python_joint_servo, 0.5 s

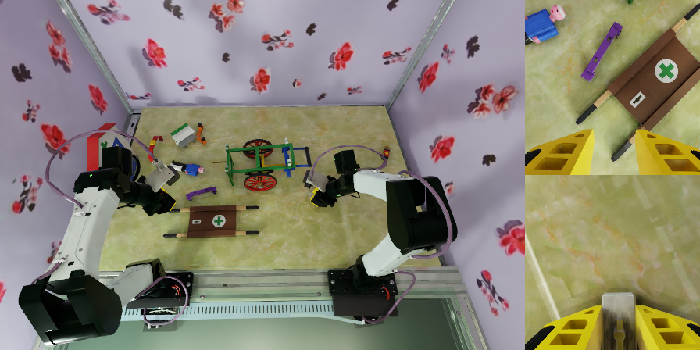R joints 8 95 43 -22 -26 -56, 290 -196 15, 19 47 -86, 92 -40 -1, 23. L joints 7 64 53 -64 24 48, 222 272 155, 29 -36 -89, -68 -73 7, 30. Camera -106 -5 847, 50 -1 -86, -1 -100 0
right.servo_j([0.147, 1.658, 0.746, -0.381, -0.460, -0.977])
right.gripper.move(0.023)
left.servo_j([0.129, 1.116, 0.925, -1.118, 0.413, 0.835])
left.gripper.move(0.030)

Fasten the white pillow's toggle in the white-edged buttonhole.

right.servo_j([0.155, 1.583, 0.834, -0.572, -0.521, -0.922])
right.gripper.move(0.000)
left.servo_j([-0.049, 0.902, 0.812, -0.971, 0.516, 0.671])
left.gripper.move(0.078)
